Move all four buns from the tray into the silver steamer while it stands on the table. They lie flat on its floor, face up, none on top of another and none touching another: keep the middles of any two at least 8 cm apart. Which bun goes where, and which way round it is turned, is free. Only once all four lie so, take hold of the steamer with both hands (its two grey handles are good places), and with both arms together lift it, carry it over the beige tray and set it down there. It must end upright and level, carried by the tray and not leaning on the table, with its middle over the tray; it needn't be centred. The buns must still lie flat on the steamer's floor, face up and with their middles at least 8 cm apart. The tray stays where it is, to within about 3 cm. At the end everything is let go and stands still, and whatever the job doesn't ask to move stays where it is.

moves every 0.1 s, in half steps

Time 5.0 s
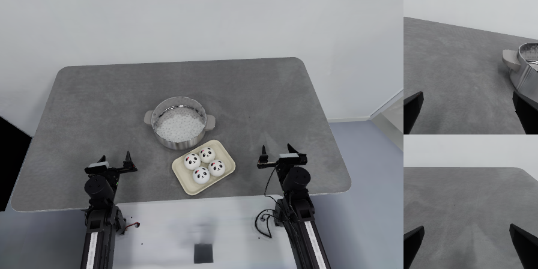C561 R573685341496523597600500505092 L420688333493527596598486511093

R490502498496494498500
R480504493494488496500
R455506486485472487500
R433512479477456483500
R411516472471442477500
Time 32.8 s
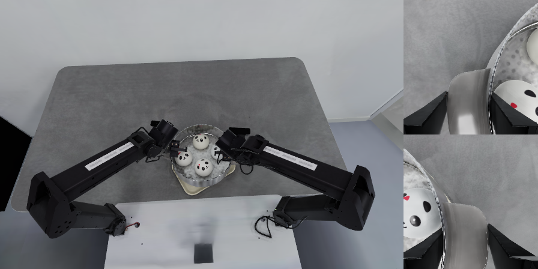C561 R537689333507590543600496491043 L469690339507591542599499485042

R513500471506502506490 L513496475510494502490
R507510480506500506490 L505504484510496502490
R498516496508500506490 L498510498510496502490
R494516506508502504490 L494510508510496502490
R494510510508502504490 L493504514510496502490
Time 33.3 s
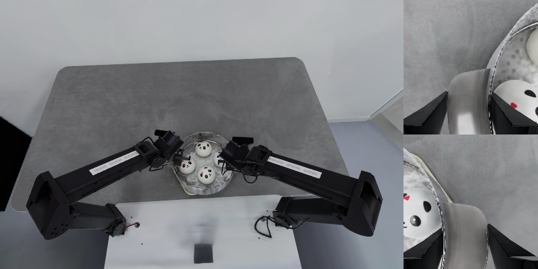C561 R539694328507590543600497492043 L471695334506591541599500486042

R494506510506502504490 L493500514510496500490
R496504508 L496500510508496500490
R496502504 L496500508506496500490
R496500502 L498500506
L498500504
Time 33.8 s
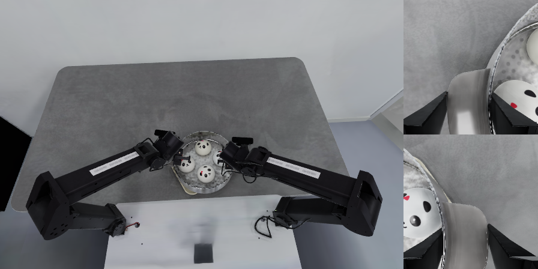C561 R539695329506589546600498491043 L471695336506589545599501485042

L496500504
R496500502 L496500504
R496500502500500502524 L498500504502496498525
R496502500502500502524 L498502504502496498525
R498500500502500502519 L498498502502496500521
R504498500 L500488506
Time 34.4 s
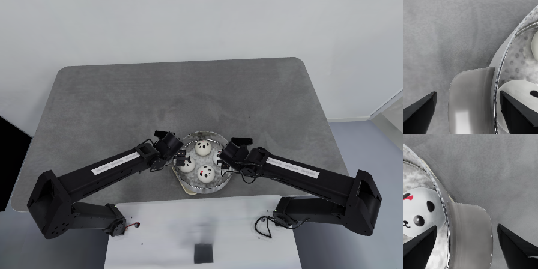C561 R538696329505589546600499491065 L470697336505590544599501487066

R504478496 L500470500
R502460490 L496458494
R507424480 L493422482
R513400473 L487400473
R535412476 L467410473
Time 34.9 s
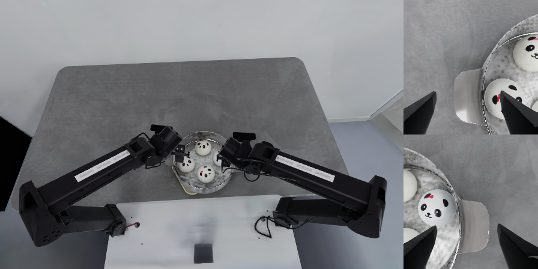C561 R537681326502588547600502492065 L470681334507588547599499487066

R555442480498502492500 L449442476
R555474488498502492500 L451476484
R540490496 L466490492
R522500499 L484500495
R510500498 L494500496
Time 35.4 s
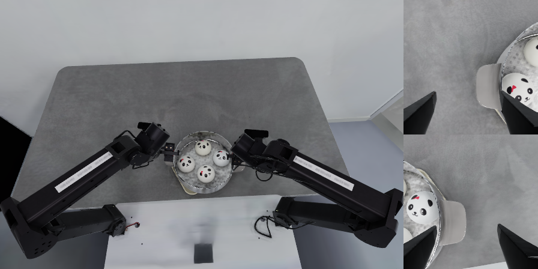C561 R545675325504588546600500490065 L462676332504589546599501489066

R506500496 L498500496
R506500496 L498500496
R506500498
R506500498
R504500498
hold
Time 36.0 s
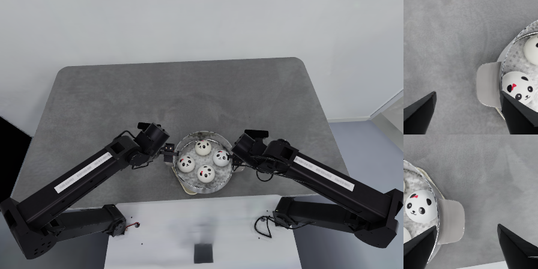C561 R545675325505589546600499491065 L462676331505589546599501488066

hold
hold
hold
hold
hold
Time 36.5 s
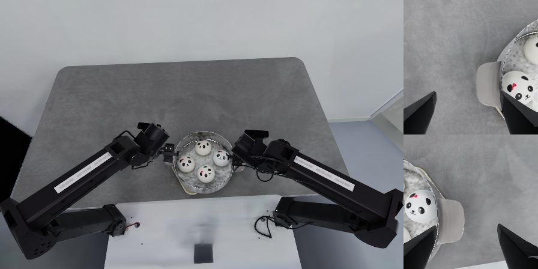C561 R545675324505589546600499491065 L462676331505589546599501488066

hold
hold
hold
hold
hold
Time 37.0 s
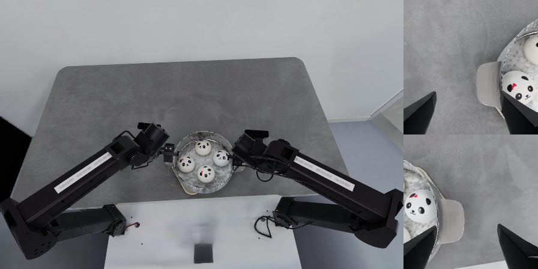C561 R545675324505589546600499491065 L462676331505589546599501488066

hold
hold
hold
hold
hold
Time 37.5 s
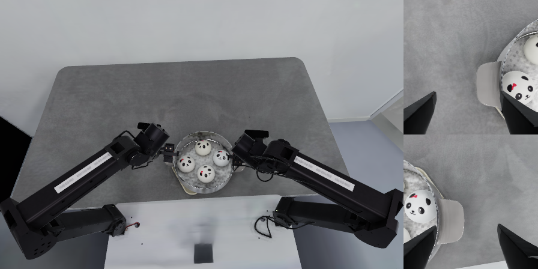C561 R545675325505589546600499491065 L462676331505589546599501488066

done
